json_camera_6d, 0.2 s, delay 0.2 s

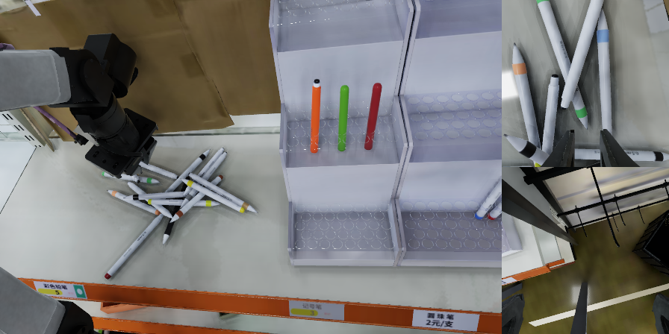R 452 43 178, 32 14 94, 91 24 -34, 90. L -193 -4 656, 5 41 91, 50 -80 33, 17. Camera 550, -18 -56 -81
{"right": {"position": [0.452, 0.043, 0.178], "rotation": [0.274, -0.960, 0.055, 0.909, 0.240, -0.342], "gripper": 0.090}, "left": {"position": [-0.193, -0.004, 0.656], "rotation": [-0.863, -0.439, 0.250, 0.502, -0.798, 0.333], "gripper": 0.017}}

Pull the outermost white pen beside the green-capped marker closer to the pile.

{"right": {"position": [0.452, 0.043, 0.178], "rotation": [0.274, -0.960, 0.054, 0.909, 0.241, -0.340], "gripper": 0.090}, "left": {"position": [-0.218, -0.011, 0.660], "rotation": [-0.685, -0.597, 0.418, 0.720, -0.644, 0.260], "gripper": 0.017}}
